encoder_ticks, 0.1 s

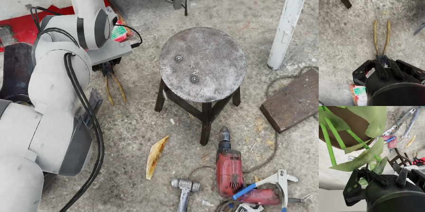R joints -4 -63 -8 -161 -2 126 -9, 346 -355 396, 47 3 -88, -1 100 3, 88. L joints -13 58 22 -69 -28 115 -21, 717 300 27, -14 -11 -98, -56 83 -1, 28. Camera 124 -22 1102, 42 10 -90, 23 -97 0
2007,1326,1959,217,2025,3479,1942,88,1894,2707,2300,1261,1729,3352,1812,28

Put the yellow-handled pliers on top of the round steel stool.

2007,1326,1959,217,2025,3479,1942,88,1887,2668,2317,1272,1745,3293,1796,0
